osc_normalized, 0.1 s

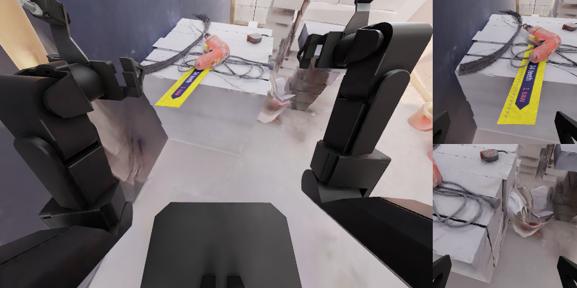R 617 -255 767, 86 0 -51, 0 -100 0, 99. L 518 242 781, 94 -9 -32, -9 -100 0, 99. Base. Camera 218 23 963, 50 0 -87, 0 -100 1

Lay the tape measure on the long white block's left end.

[0.000, 0.000, 0.000, 0.000, 0.000, 0.000, -0.99, 0.000, 0.000, 0.000, 0.000, 0.000, 0.000, -0.98, 0.012, -0.028, 0.008]
